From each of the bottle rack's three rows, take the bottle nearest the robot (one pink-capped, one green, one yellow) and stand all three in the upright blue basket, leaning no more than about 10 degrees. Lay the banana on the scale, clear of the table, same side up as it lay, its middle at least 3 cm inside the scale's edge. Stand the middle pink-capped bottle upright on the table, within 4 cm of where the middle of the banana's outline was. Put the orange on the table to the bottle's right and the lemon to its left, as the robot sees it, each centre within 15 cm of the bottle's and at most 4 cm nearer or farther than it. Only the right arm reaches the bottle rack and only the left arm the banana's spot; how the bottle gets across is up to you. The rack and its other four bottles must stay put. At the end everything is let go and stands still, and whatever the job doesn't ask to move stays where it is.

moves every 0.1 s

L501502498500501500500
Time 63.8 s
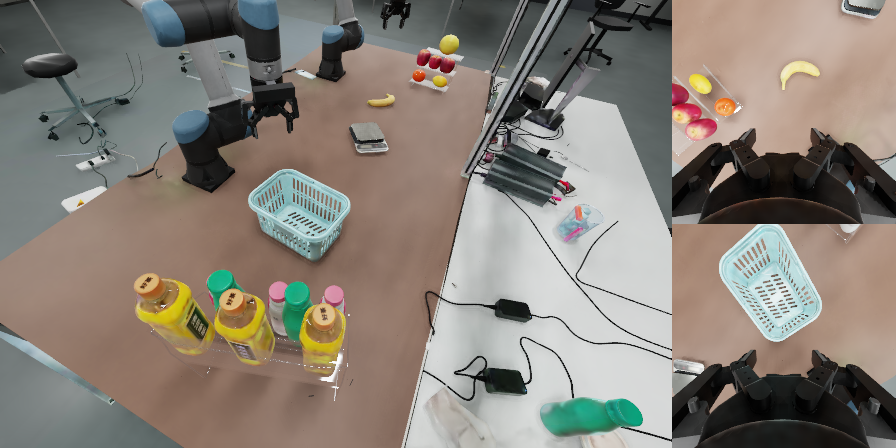C551 R464617422499600500408499461085 L578616660500600500407500463085

L503507492500506500500
L507516482500512500500
L511527471500520500500
L514540460500528500500
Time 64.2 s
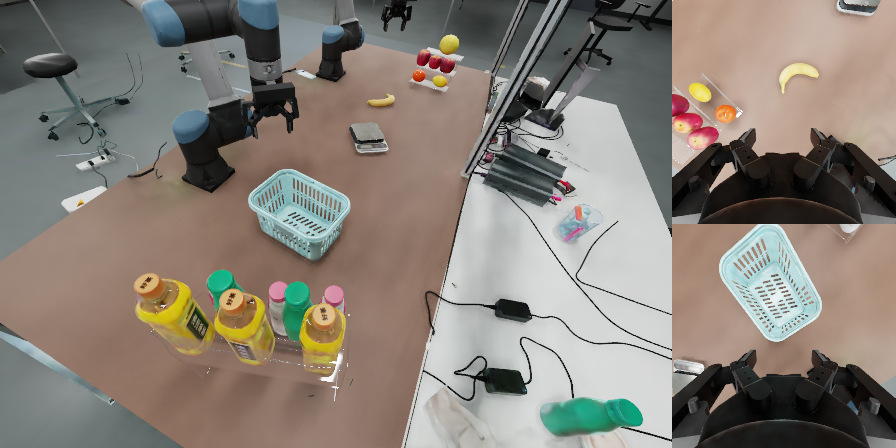C551 R464617422499600500408499461085 L580618656500600500404500471085

L515552451501536500500
L515562444501542500500
L512572440501547501500
L509579438501551501500
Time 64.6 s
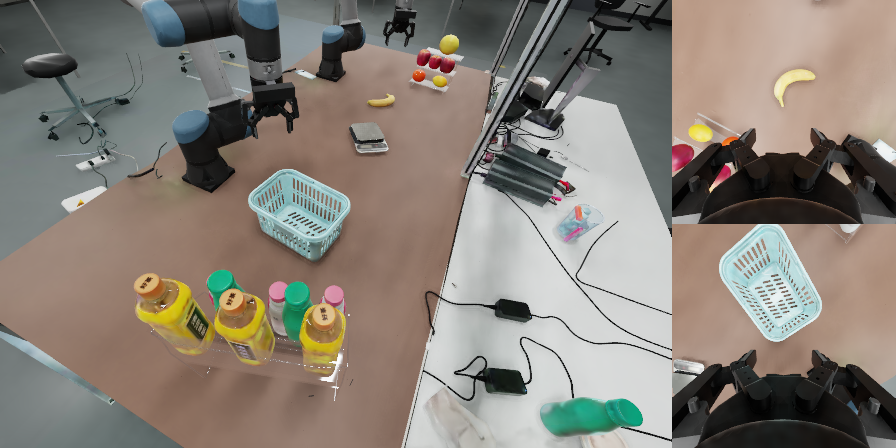C551 R464617422499600500408499461085 L584632643500600500400501504085

L504584439501554501500
L500587442501555500500
L495588446500555500500
L491586452500553500500
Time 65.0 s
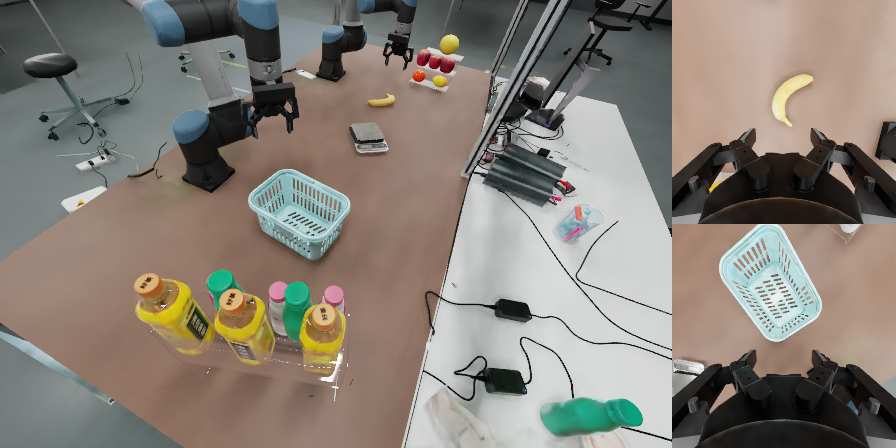C551 R464617422499600500408499461085 L585652628500600500412501547085

L488581459500550500500
L486574467501546500500
L485564474501540501500
L486553481501533501500
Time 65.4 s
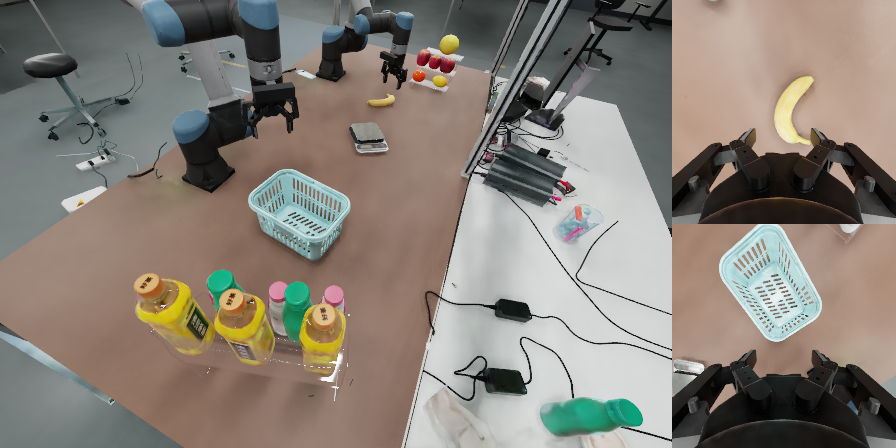C551 R464617422499600500408499461085 L583669619500600499437501577085

L489539488501524501500
L492526494501515500500
L494516498501509500500
L496509500501504500500
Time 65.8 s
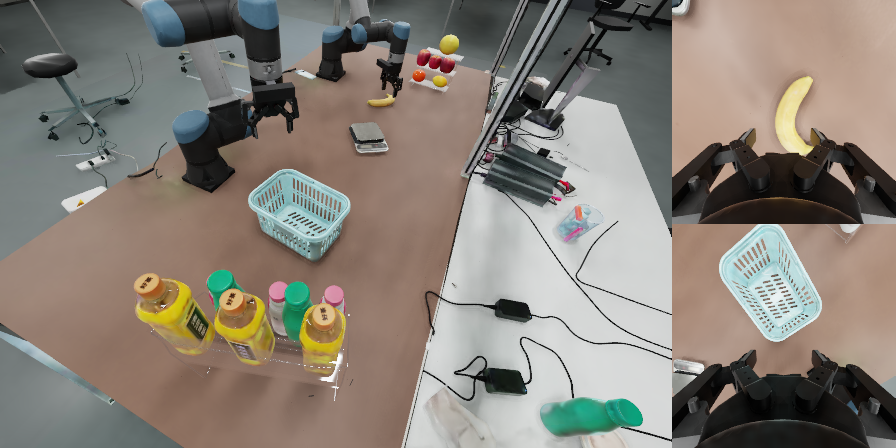C551 R464617422499600500408499461085 L581676616500600499449501586085

L497506501
L498504502
L498503502
L499503502
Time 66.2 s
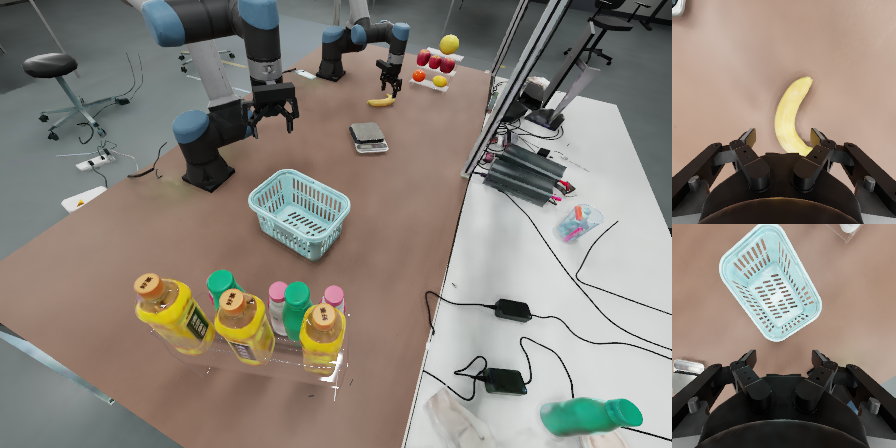C551 R464617422499600500408499461085 L580677616500600500450500587085

L499502501
hold
hold
hold
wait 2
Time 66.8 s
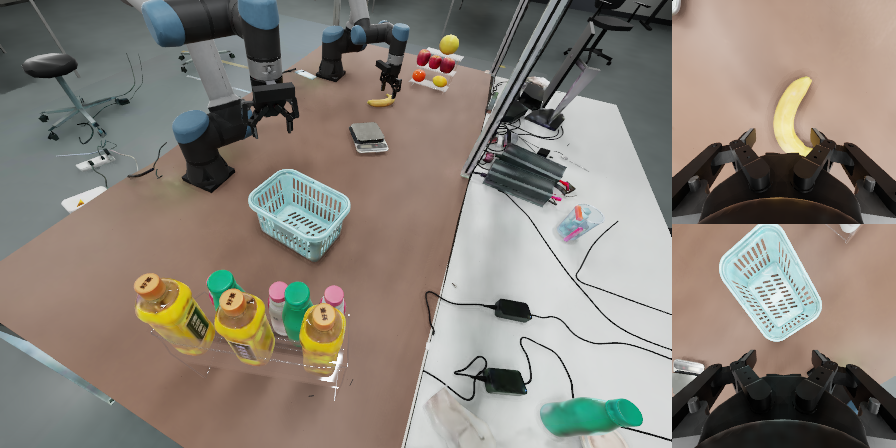C551 R464617422499600500408499461085 L580677617500600500450500587085

L501505501500498500479
L502511502500495500479
L502512502500494500479
L502515502500495500490
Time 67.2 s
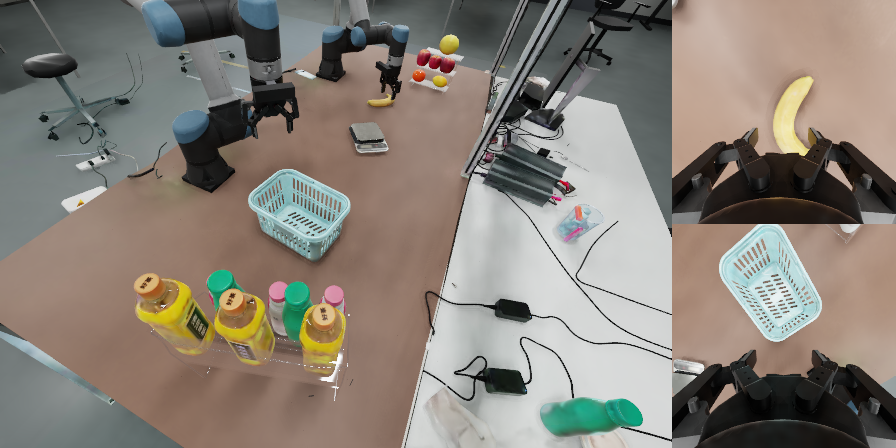C551 R464617422499600500408499461085 L580679617500600500449500586078

L501516502500497500486
L501517502
L501517501
L501517501
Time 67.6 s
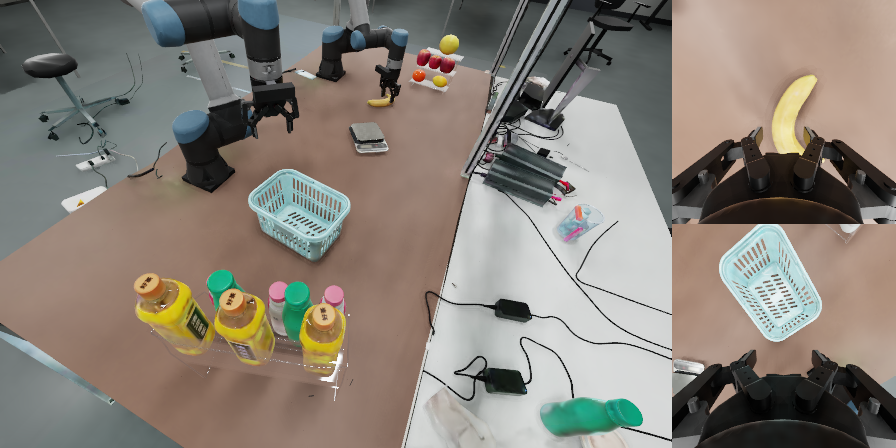C551 R464617422499600500408499461085 L580683617500600501447500585064

L501516501
L501513501
L501510501
L501507501
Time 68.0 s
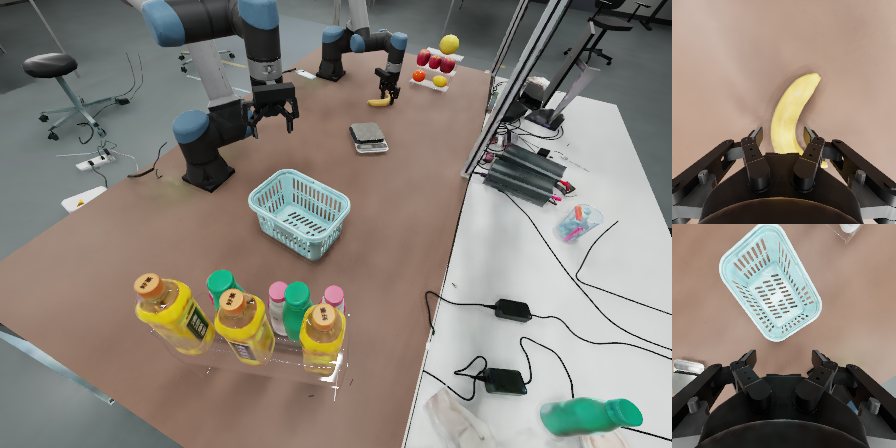C551 R464617422499600500408499461085 L580686617500600501447500585064

L501505501
L501503501
L501503501499499500460
L501502501499499500460
